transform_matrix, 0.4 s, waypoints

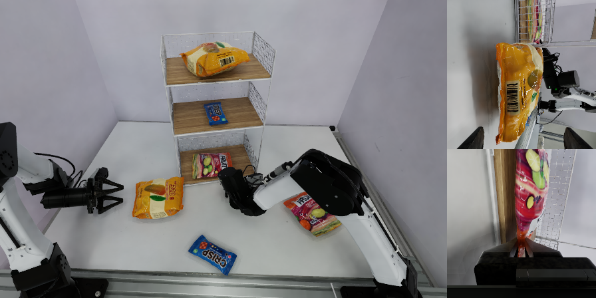R 412 -17 33, 93 12 -35, 34 8 94, 9. L 269 348 75, 32 -90 -28, 3 -28 96, 69. Camera -165 7 668, 75 1 -66, 2 -100 1
right matrix: -0.139 0.342 0.929 0.412 0.989 0.085 0.117 -0.017 -0.038 0.936 -0.351 0.033; gripper: 0.009
left matrix: 0.946 0.034 0.322 0.269 0.318 -0.285 -0.904 0.348 0.061 0.958 -0.281 0.075; gripper: 0.069

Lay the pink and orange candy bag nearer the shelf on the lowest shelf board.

right matrix: -0.070 0.323 0.944 0.417 0.996 0.068 0.050 -0.027 -0.048 0.944 -0.326 0.032; gripper: 0.000
left matrix: 0.946 0.035 0.321 0.269 0.318 -0.285 -0.905 0.348 0.059 0.958 -0.280 0.075
